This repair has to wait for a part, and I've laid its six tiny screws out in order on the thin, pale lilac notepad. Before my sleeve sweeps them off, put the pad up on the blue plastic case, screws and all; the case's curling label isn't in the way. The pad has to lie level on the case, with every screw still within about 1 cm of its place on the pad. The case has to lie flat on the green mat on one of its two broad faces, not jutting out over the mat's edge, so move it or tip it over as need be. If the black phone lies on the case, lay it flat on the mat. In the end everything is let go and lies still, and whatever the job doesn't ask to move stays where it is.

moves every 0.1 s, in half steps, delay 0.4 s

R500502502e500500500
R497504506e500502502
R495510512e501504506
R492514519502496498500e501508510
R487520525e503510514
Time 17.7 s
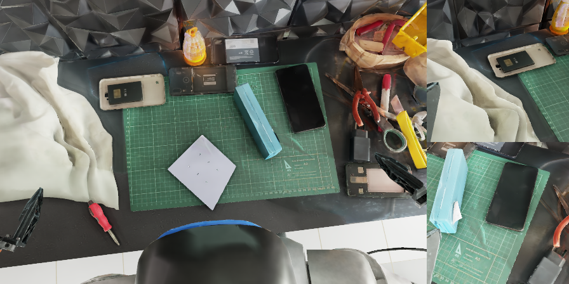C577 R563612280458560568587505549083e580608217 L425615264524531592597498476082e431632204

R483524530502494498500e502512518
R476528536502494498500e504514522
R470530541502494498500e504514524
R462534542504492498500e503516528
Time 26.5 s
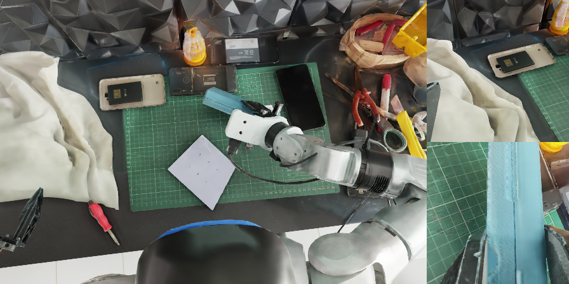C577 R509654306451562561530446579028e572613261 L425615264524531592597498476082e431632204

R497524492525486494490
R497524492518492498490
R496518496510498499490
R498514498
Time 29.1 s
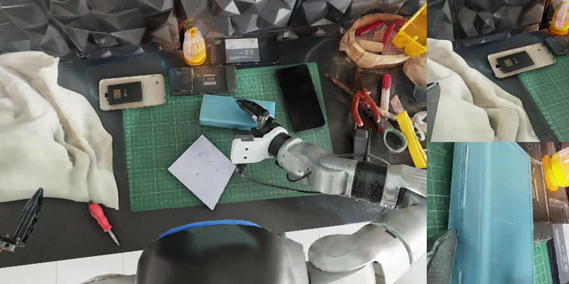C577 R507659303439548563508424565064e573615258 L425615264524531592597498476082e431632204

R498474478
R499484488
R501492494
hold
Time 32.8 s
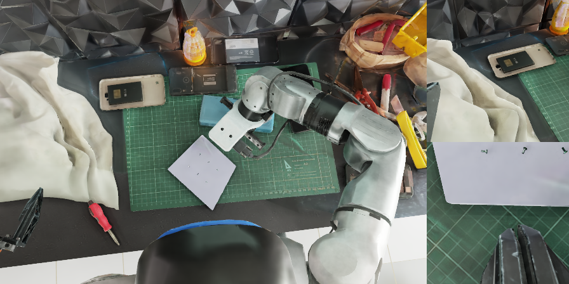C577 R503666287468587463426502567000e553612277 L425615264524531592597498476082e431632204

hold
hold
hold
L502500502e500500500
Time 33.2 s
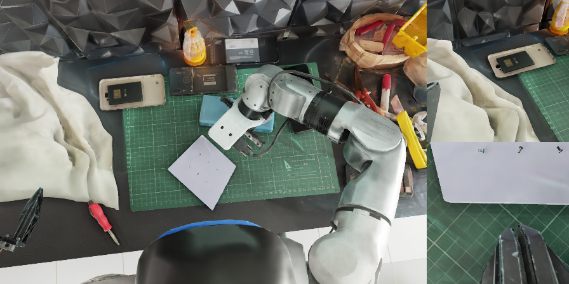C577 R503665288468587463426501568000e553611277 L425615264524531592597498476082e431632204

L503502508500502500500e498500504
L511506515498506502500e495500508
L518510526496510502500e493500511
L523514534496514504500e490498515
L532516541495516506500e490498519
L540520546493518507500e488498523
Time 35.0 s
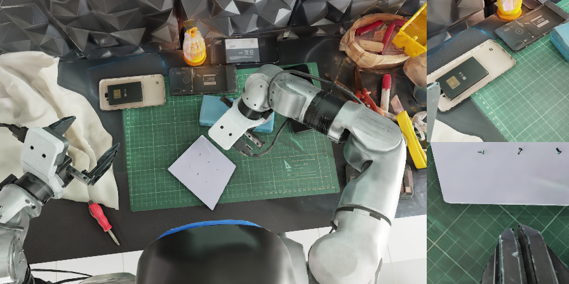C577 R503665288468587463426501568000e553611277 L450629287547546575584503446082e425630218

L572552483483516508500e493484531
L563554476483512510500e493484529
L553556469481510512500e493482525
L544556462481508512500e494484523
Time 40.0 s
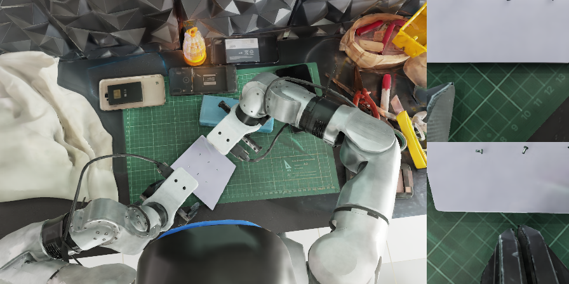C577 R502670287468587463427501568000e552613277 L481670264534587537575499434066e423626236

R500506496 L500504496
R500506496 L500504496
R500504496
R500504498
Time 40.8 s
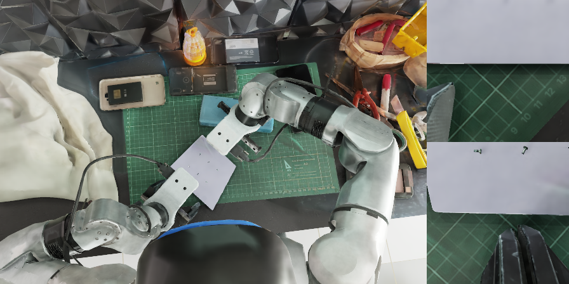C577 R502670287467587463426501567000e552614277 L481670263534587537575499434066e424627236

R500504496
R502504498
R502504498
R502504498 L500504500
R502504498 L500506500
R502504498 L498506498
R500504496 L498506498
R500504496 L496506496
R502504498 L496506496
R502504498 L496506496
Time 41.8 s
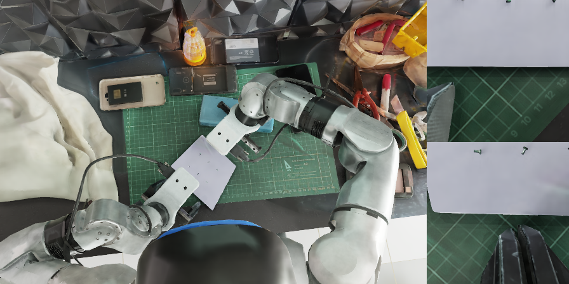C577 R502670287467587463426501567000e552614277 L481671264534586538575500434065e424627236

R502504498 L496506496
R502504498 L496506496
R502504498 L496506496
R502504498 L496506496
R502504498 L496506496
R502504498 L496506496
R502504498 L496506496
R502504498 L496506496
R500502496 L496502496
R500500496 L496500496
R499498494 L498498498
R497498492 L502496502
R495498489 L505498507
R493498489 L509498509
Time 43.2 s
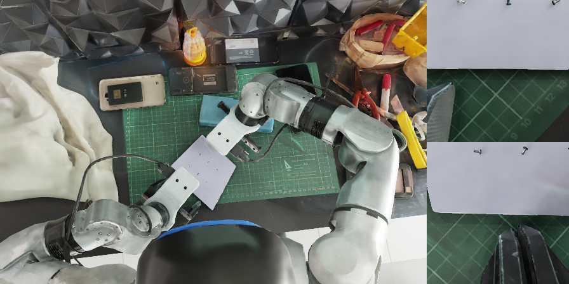C577 R502670287467587463426501567000e552614277 L482671264534586538575500434065e424627236

R491498489 L511500511
R491500489 L511500511
R489496487 L509496515
R488492483 L509492515500500500500
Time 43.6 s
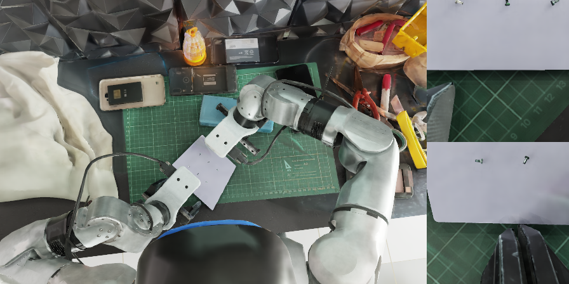C577 R501670285468587463426501568000e552614277 L482671264534587537575500433065e424627237

R488486481498502504500 L507486515500506498500
R488478481495504506500 L505478515500510498500
R488468477495514508500 L502468516502518496500
R490462477497522508500 L502460520505524494500
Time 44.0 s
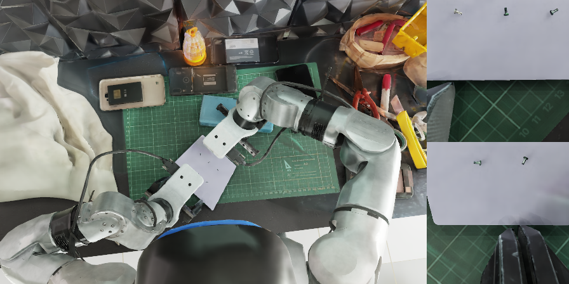C577 R501670285469588465428502570000e553613277 L483671265533587536574500433065e426628239

R490458477499528508500 L500458524505530492500
R488460477497528508500 L500458524505532494500e486452515
R488458479499530508500 L501458526505534494500e490456515
R488458479499532508500 L503460526505536494500
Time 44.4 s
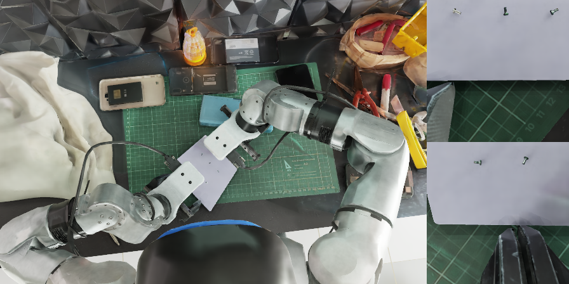C577 R502668284467589468434503575000e555612276 L482669265534589531567499426065e425625242

R490462479499528508500 L506464523505532492500
R488466483499524508500 L506466525507526493500
R487474491501512506500 L510472523507514493500
R486482495501504506500 L510478519507508493500
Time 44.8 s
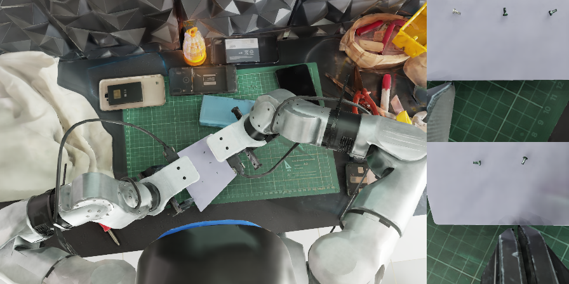C577 R503663282461589475451503587000e561608274 L480664267540589522551498414065e423618244

R494490499 L504486517506502497500
R496492502 L500490518508498499500
R496492502 L500490516506498499500
R496492502 L501490514506498499500
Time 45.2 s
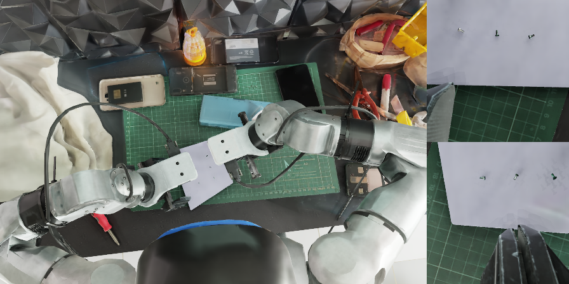C577 R503660279456588480463503593000e564606272 L481661268546588515538496408065e423615245

R498494502 L501492510
R498496502 L501494508
L499496506
hold
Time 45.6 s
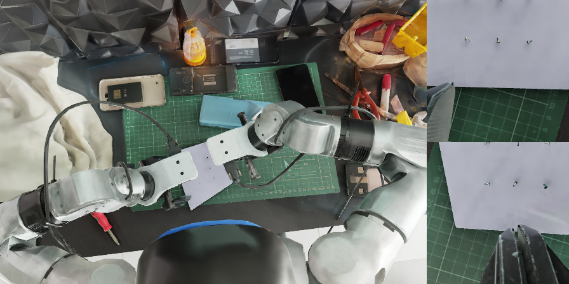C577 R502659279456587480463503593000e564606272 L481660269546587516537497407065e423615245

hold
hold
R506508501 L492510497
R510516501 L486518495500502500500
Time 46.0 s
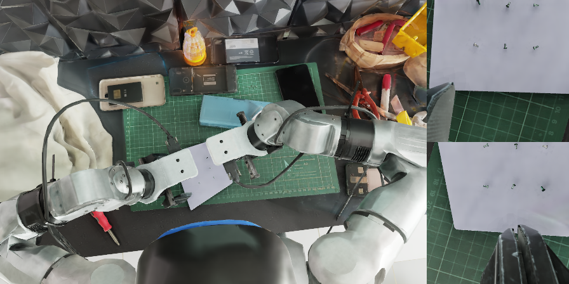C577 R502659279455587480463502593000e564606272 L481659270546587518537499407065e423615245

R514524501500502500500 L482522498
R514522503 L488516499502506500500
R512520503500504498500 L490516497
R510520503 L492516497
R510522501 L490518495
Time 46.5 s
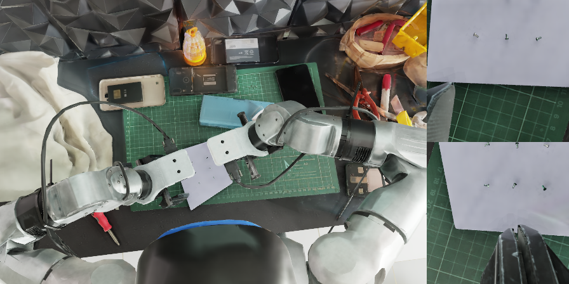C577 R502659279455587480463502593000e564606271 L480661270546587517538498408065e422615243

R510522501500502500500 L490516497502504500500
R510520499 L490516497
R510518499 L492514497
R508516501500502498500 L492514495
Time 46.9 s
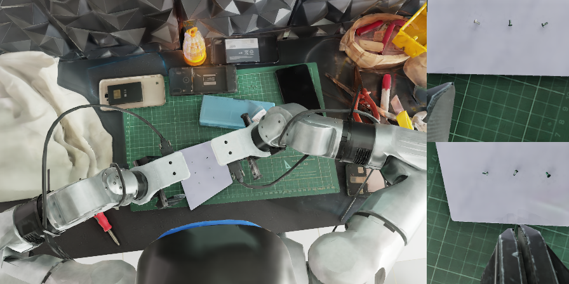C577 R504662280455587481465502594000e565607270 L478663270547587517537498407065e421615240

R508514501 L492512495
R506516499 L496512498
R504516496 L498512498
R502516496 L500514496
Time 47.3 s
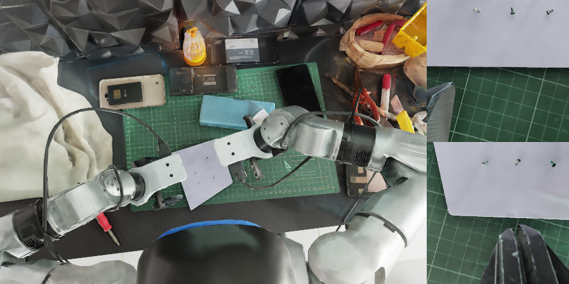C577 R505665280454587482465501594000e566609270 L476666270547587517536499407065e420615238

R500516496 L503514494
R500516496 L503514494e500498504
R500516496 L502514496e500496504
R500516496 L503512494
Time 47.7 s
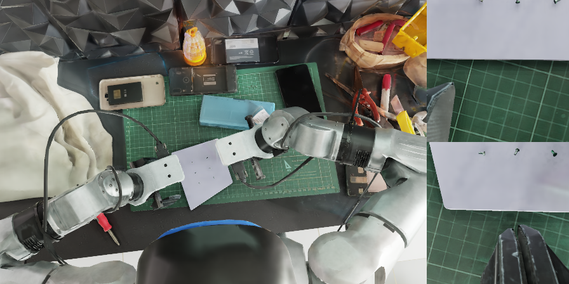C577 R506666280455587483466501594000e566609269 L475667270547587517536499407065e420615237

R500516496 L503514492
R500516496 L502512496
R501516494 L502512496
R501514494 L502508496
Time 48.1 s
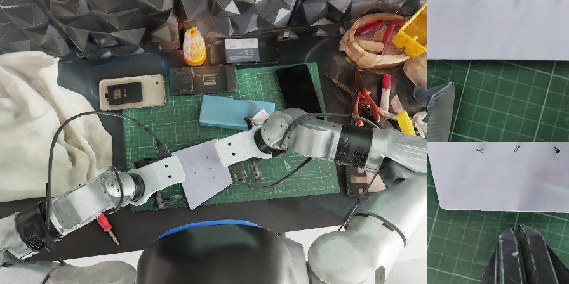C577 R505668280454587483466501594000e566610269 L475669270547587517535499406065e420614237

R501510494 L503508494
R501506494 L501506492
R503506494 L501508492
R503506494 L499506492
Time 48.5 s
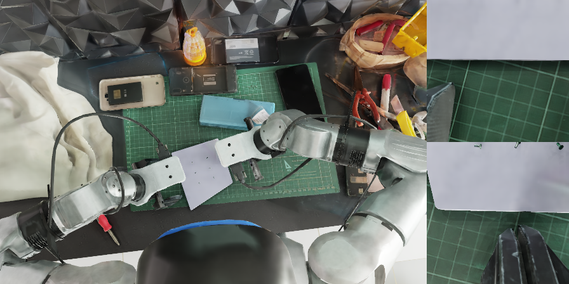C577 R505670280455587483467501594000e565611269 L476671270547586517535499407065e420615237

R501506494 L499506492
R502506496 L499506492
R502506496 L499506492
R502506496 L499506492
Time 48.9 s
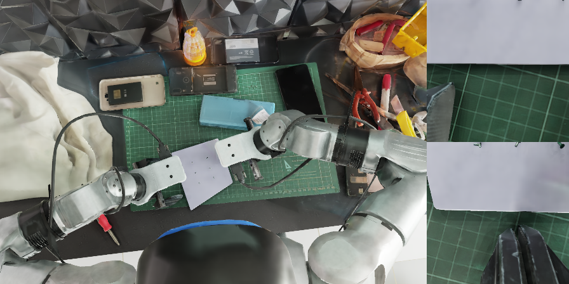C577 R505670280454587483466501594000e565611269 L476671270548586518535500406065e420615237

R502504496 L499506492
R502504498 L499506492
R504504498 L499506492
R502504496 L499506492
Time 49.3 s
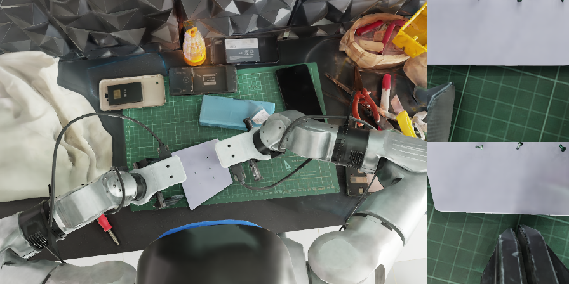C577 R505670280454587483466501594000e565611269 L476671270548586518535500406065e420615237

R502504498 L499506492
R502504498 L499506492
R502502496 L499502492
R502500496 L499500492
R498498496 L503498494
R496498496 L506496497
R491498493 L510498497
R487498493 L514498499
R485500490 L516498502
R487500493 L514498501
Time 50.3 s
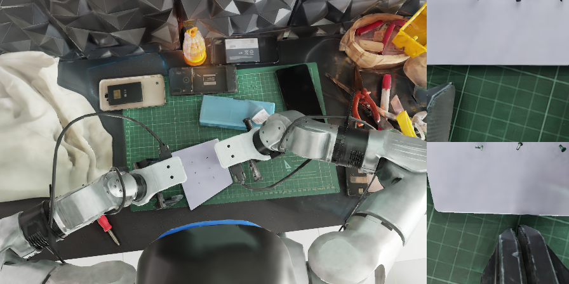C577 R505670280454587483466501594000e565611270 L476670270547586518535500406065e420616238

R489500493 L512498501
R487496493 L514496501
R485492492 L516492504
R485486490 L516484502
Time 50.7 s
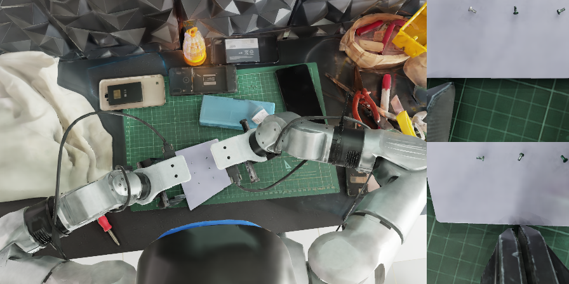C577 R504670279455588483466501594000e564612270 L478671270546587517535500406065e421617239

R487478491 L514478501
R485474490497496506500 L516472502501504494500
R486470495499496506500 L518470506503504492500e499480510
R486474497501496506500 L515474508505504492500
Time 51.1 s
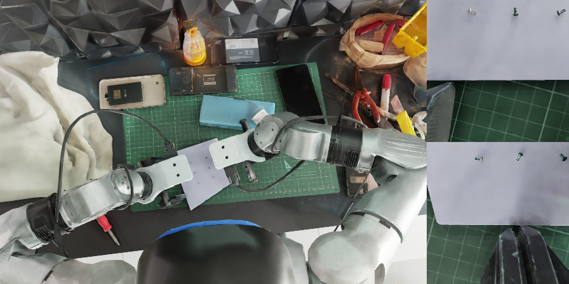C577 R503670280457589484468502595000e563612271 L478671270544588516535499406065e422618241

R486480495499496506500 L518482504503502492500
R486484497499496506500 L518488504503502492500
R486486497499496506500 L516486506505502492500
R486486497501496506500 L515486508505502492500
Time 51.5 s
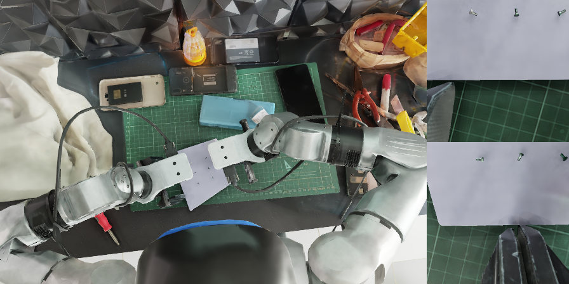C577 R503668279457589483468503595000e563611271 L478668270544589515535498406065e422617242

R486486497501496506500 L515486508505502492500
R488488495499496506500 L513488507505502494500
R488490495499496506500 L511490507505502494500
R491494493497496506500 L509490507505502494500
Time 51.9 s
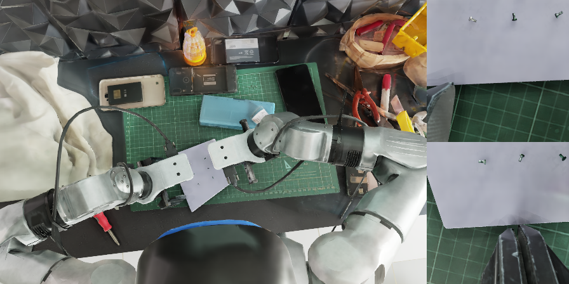C577 R503668279457589483468503595000e563610271 L478668270544589514535497406065e422615242

R493496493 L509492507
R493496493 L505494509
L499498506
R517510516505508492500 L481514492495498510500
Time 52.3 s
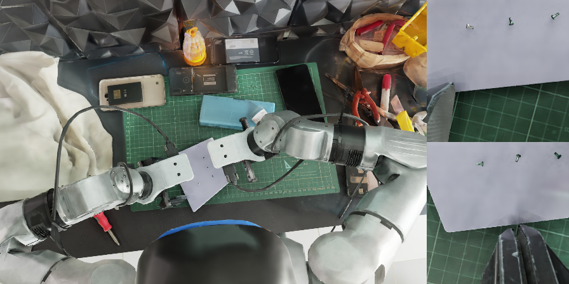C577 R503667280456589485469501595000e563610271 L479668269545588513534497406065e422615243

R513508513505506494500 L485512492495498508500
R509506509502504496500 L491510493495498506500
R506504505 L494506495
R504504502 L498504496
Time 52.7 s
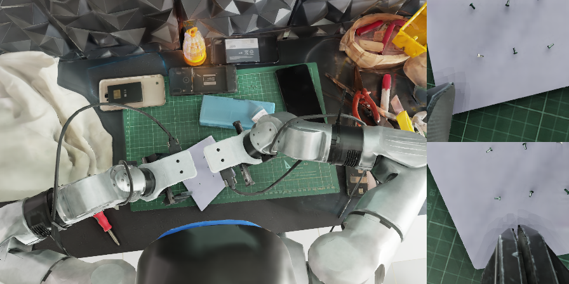C577 R500665277453586480464502593000e563610272 L481665271550585517534499406065e422615243

hold
hold
hold
hold
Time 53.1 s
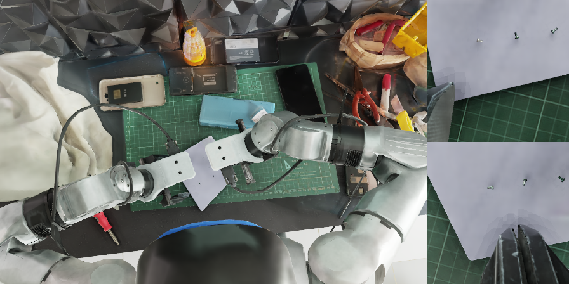C577 R501666278454587482466502594000e563610271 L480666271547587516534499406065e422615243

hold
hold
hold
R505500509500490500500 L497500494500490500500
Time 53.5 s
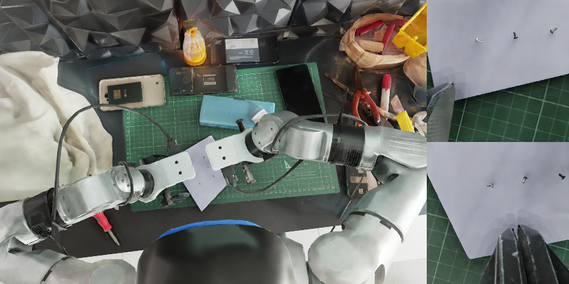C577 R501666278454587482466502594000e563610271 L480666271547587516534499406065e422615243

R511500515500480500500 L493500487500480500500
R516500524502472500500 L492500479502474500500
R515502528502468500500 L490500479502470500500
R512502523502472500500 L494500481502476498500
R503512514502480502500 L501506492502484498500
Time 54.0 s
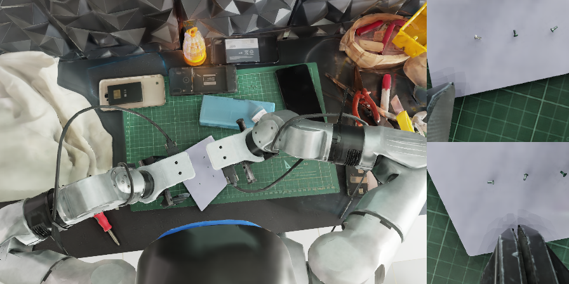C577 R502666279455587480464503593000e563610271 L479667270546587517538498407065e422616242

R497518506500486502500 L506514499502492498500
R496514502500492502500 L506514501
R494508497 L504510502
R491502493 L505504509
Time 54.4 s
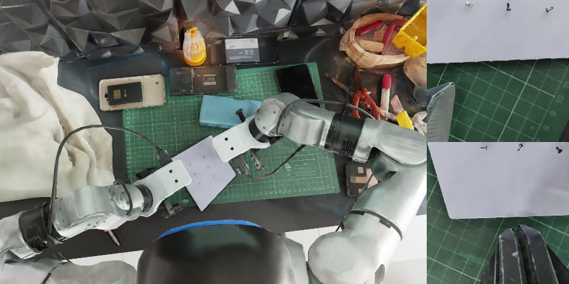C577 R505667283459587474450502587000e562610272 L478668266542587524552498415065e420616238

R491500491500504500500 L507502509502504500500
R495500489500508500500 L507502511502510502500
R503498490500514502500 L505502513502516502500
R511498491498520502500 L505500515502520502500
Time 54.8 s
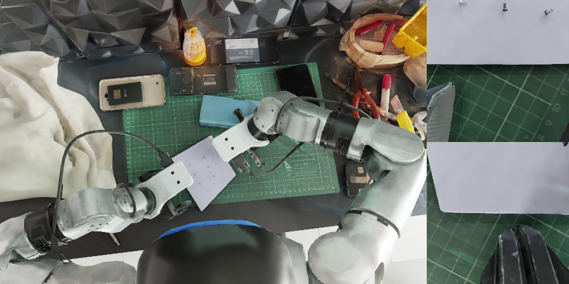C577 R505670283460587472446502584000e561612273 L479670266543587525555497416065e421618238

R513498491498522502500 L503500514502522502500
R511498491498522500500 L505500515502522500500
R507498493498516500500 L503500512504516500500
R507498493498514500500 L503500514504514500500
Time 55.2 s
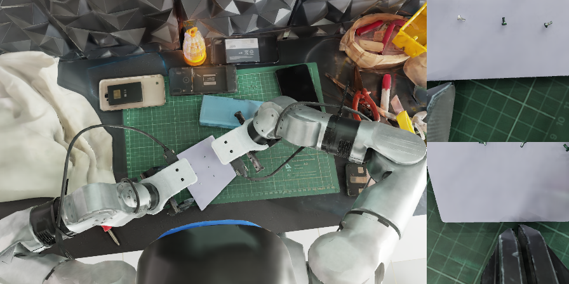C577 R505670282458587476451501587000e562611272 L480670268544587522549497413065e422619240

R507498493500514502500 L505498513504516500500
R509498491500516500500 L505498515504516500500
R505498492498512500500 L503498510504510500500
R503498492498510500500 L505498511504510500500
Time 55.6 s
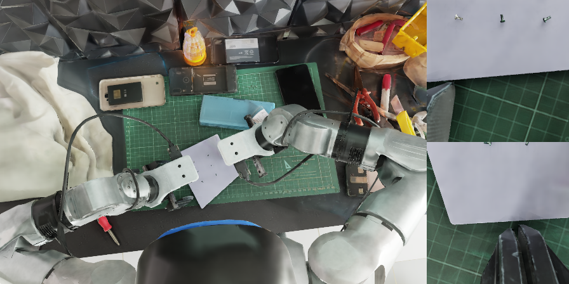C577 R507670281456588480461501592000e565611270 L481670269546587517540497408065e423619243

R505498492498512502500 L505498511502512500500
R507498493498514502500 L505498513502516500500
R507498495498510500500 L501498510504512500500
R504496496 L499498508506506501500
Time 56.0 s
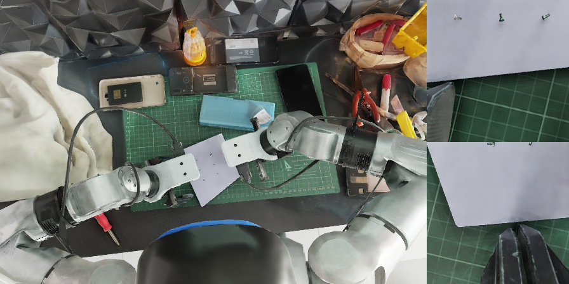C577 R508670280455588484469501595000e567610268 L482670270547587514533497406065e423618244

R504498498 L493498505510502501500
R506498499 L489496505512502503500
R506498501 L490496501512502503500e493482491
R506502501 L494498501510502503500
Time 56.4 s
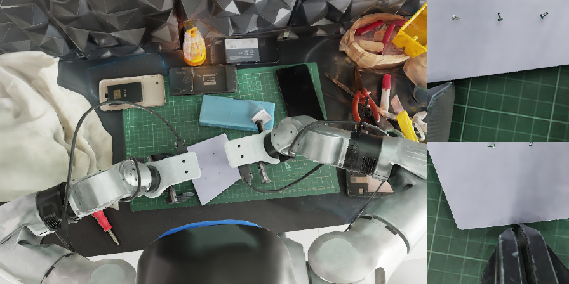C577 R510670280454588487475501597000e569610266 L483670271549587511526497404065e423618245

R502506500 L498502502506502501500
R502506500 L500504500
R502504500 L498504500
R502504498 L496502502
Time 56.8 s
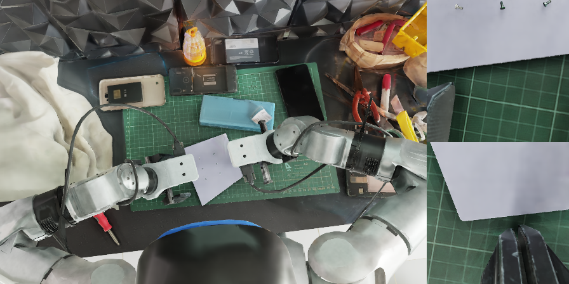C577 R511670280454588487476502597000e569609266 L481670272547587514526502403065e423617244

R502504498 L494502501
R502504498 L494502501
R502504498 L494502501
R502504498 L494502501
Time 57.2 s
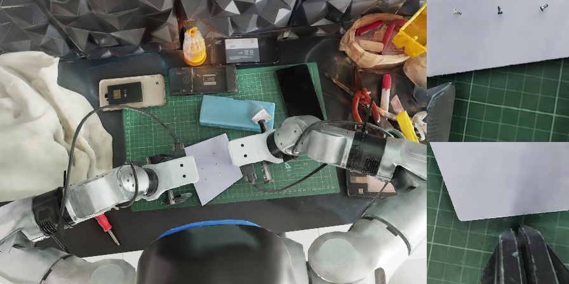C577 R511670280453587486475501597000e569609266 L482670271549586515525502403065e422616244

R502504498 L494502501
R502504498 L494502501
R502504498 L496502502
R502504498 L496502502
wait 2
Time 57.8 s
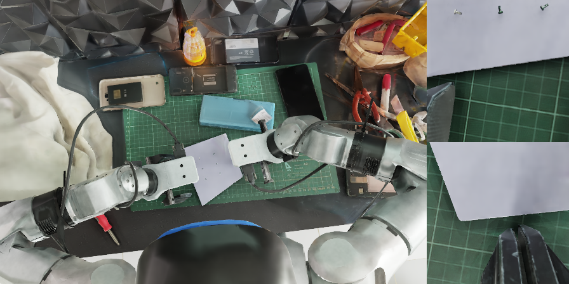C577 R511670280453587486475501597000e569609266 L481670271549586515525503403065e422616244

hold
R502504498 L498498502498500500500
R502504498 L496496500494500499500
R502504498 L494496499486500497500
R502504498 L496496498479500494500
R500504498 L500498498485500492500
R502504498 L504502496490500495500
R502504498 L506504497494500495500
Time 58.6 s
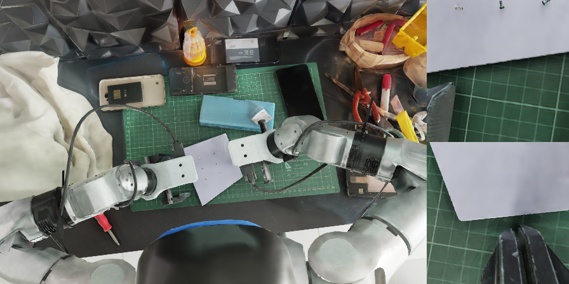C577 R511670280453587486475501597000e569609266 L480670271548587514525502403065e422615244

R500502496 L507504495
R502504498 L507504495
R502504498 L505504492
R502504498 L505504492
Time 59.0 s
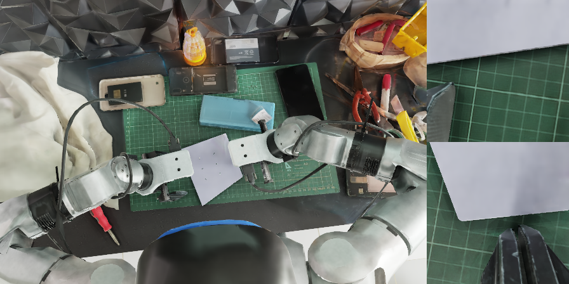C577 R511670280453587486475501597000e569609266 L479670272549587508525495403065e422615244

R502504496 L505504492
R502504498 L505504492
R502504498 L505504492
R502504498 L505504492
R500504496 L505504492
R502504496 L505504492
R502504498 L505504492
R502504498 L505504492
R502504498 L505504492
R500500496 L505500492
R502498498 L505498492
R504496500 L505496492498500500500
R508492503500498500500 L505496494500496500500
R513494507500496500500 L507498495504494500500
R517494512500492500500 L510500497506492499500
R507494509502492502500 L511498495504496498500
